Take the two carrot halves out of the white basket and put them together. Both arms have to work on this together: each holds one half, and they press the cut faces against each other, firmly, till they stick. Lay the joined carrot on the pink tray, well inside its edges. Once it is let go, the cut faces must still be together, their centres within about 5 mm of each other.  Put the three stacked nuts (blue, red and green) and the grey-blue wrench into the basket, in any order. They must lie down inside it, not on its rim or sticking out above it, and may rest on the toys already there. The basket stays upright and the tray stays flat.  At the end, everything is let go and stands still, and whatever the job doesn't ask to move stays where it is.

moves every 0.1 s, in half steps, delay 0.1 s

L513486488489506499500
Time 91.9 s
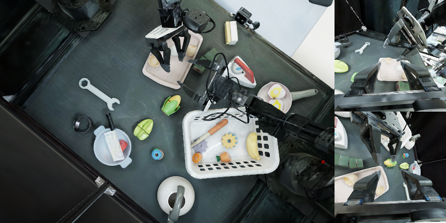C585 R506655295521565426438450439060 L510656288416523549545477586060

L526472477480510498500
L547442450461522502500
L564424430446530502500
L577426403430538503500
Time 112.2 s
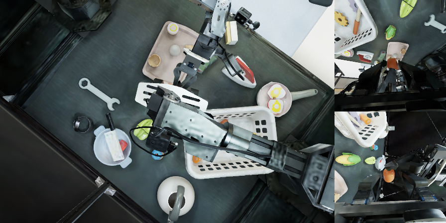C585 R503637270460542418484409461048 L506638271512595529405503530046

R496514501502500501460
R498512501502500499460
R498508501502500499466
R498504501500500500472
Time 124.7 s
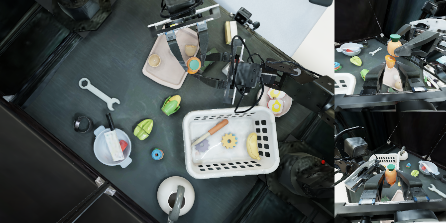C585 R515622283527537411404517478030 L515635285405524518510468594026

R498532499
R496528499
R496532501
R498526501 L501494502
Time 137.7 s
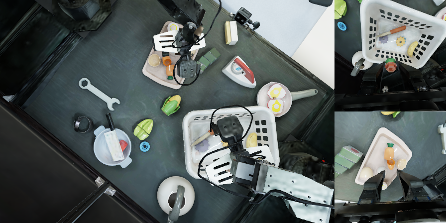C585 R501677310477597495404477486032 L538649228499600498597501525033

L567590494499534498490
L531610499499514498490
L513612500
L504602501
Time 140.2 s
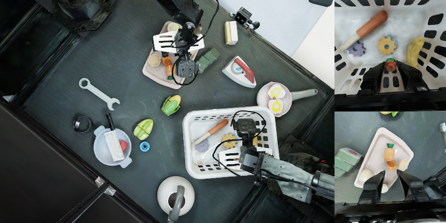C585 R501680310478597492403477489032 L550682228500600498600501504033

R489528499 L501524502
R485528500 L501522502
R485526500 L501514502
R485524500 L501508502
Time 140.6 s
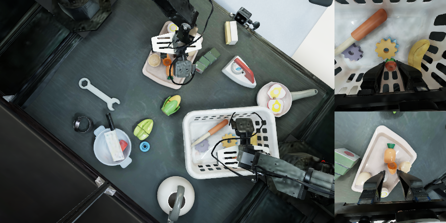C585 R500684310481598490403479489032 L550686229499600498600501504033

R489518499 L500504500
R491516499 L501504502
R491512499 L502504501
R491508499 L502504499
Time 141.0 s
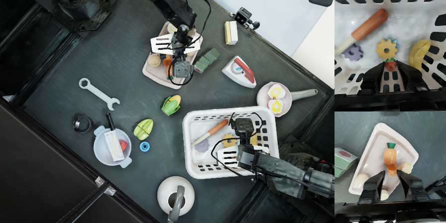C585 R500687311481598490403480489032 L550686229499600498600501504033

R491506497 L502504499
R489506497 L502504501
R493504498501502502468 L502504499499500498514
R496502499500500500468 L502504499499500498509
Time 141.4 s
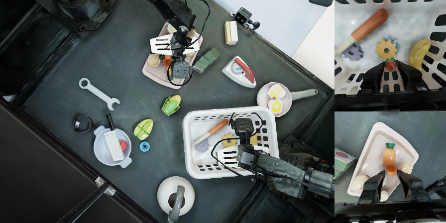C585 R499687310480597490403479490029 L550686229499600498600501504033

R498502501500500500475 L502504501500500500508
R498500501500500500475 L502504499
R498500501500500500475 L502504499
L500504500
L502504501
L500504500
L502504499
L500504500
hold
L502504499
L502504499
L500504500
L502504499
R502480501 L502480501
R507460504 L503454503
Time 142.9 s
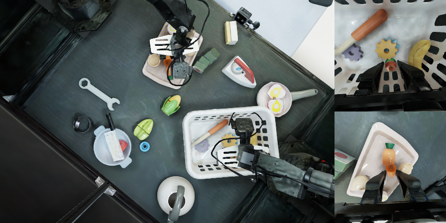C585 R499688310480597490403479490026 L550686229499600498600501504041

R513436509 L500412508
R523416508500498494490 L490380514
R514410519510484484490 L489356520501496504500
R501412531521472475490 L487342527501492504500
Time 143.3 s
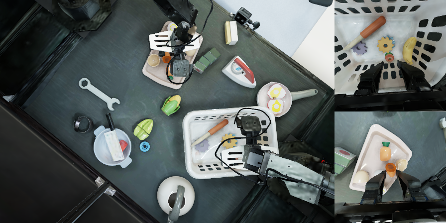C585 R498680312478597492403478490026 L551672230501600497600499504041

R481428541528462462490 L467360556500456500506
R461446543531460457490 L446380582499420498506
R454456548526458448490 L429424601499396498500
R451460551520460442490 L420456608498386499500
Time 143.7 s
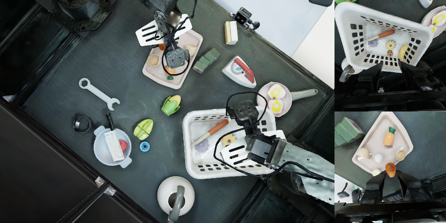C585 R494669319499600506407501463026 L544651238504600496593498538046

R451460553506464438490 L418480607498380499500
R451464551495468435490 L418488607498378501500
R456464549480472435490 L417490605499378502500
R459468544470478436490 L419492604499378504500
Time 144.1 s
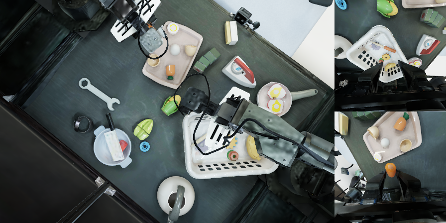C585 R484663328532594512426533442026 L531649253509600496539500592046

R466472538464484444490 L419496604501378504500
R472476532462490451490 L421496604501380504500
R482486522470494465490 L421500604501380504500
R491490513480498477490 L423502603503380503500
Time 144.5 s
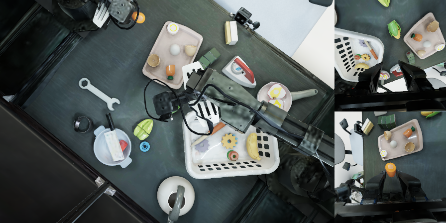C585 R477657334560580497445538426026 L520651269510600500462504592046

R500496506492500488490 L422506601505378503500
R503498503498500494490 L424508599505378503500
R504498501 L428528593507388502500
R506498500 L437548586509400501500
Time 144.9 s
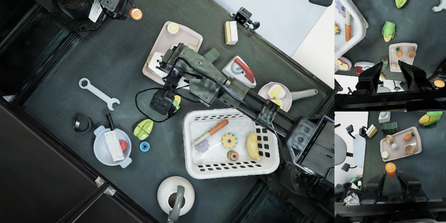C585 R475657336565575492448536423026 L509657286508599506408505538046

R506500500 L457564559507438504500
R506500500 L476570532506472505500
R504500501 L488548514504492505500
L495530504503496503500
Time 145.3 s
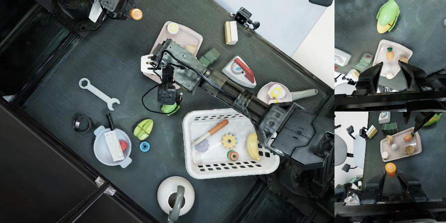C585 R476657336565575492448537423026 L503671296505599510400505504046

L499504502
L498490501
L499482502
L496480501
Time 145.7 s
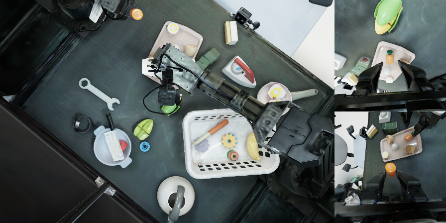C585 R476657336565575492448538423026 L503676296505599510400505504046

L499478502
L499478502
L499478502
L498480501
L497480503
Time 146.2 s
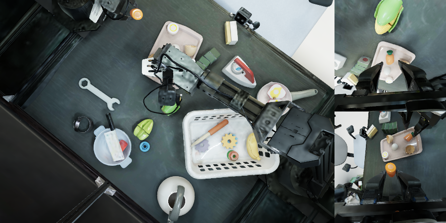C585 R476657336565575492448538423026 L504676296505599510400505503046

L497482503
L496486501
L499490502
L498496501
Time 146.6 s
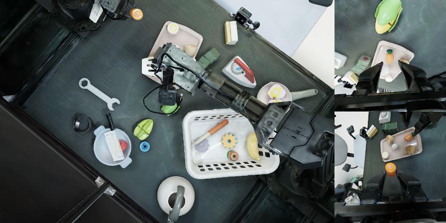C585 R476657336566575492448538423026 L503674296504599511400504503046

hold
hold
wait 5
L502520501
L504536501
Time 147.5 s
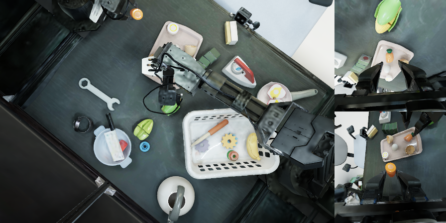C585 R476657336566575492448537423026 L503674296504599511400503503046

L506538500
L506540500
L506540498
L506542498
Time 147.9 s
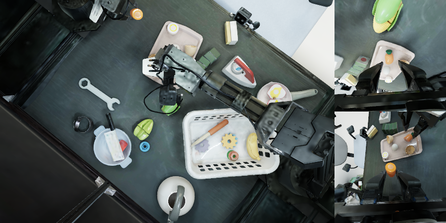C585 R476657336566575492448537423026 L503677297502599512400502503046

L508544498499498496500
L507542496
L508542498
L508544498496500495500
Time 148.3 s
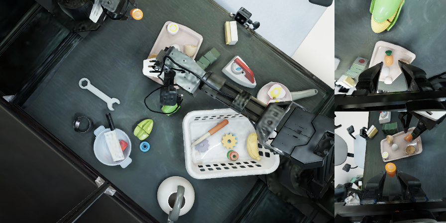C585 R476657336566575492448537423026 L503680297501599513400500502046

L510546499496500495500
L510546497496500493500
L508540493496500493500
L508534493496500493500
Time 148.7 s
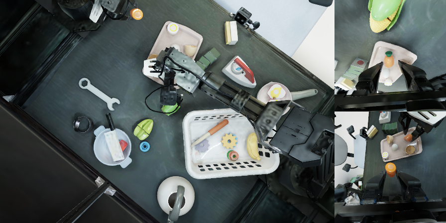C585 R476657336566575492448537423026 L503682298501599513400500503046

L507532496496500495500
L507530496496500495500
L507530496496500495460
L506530494496500495460
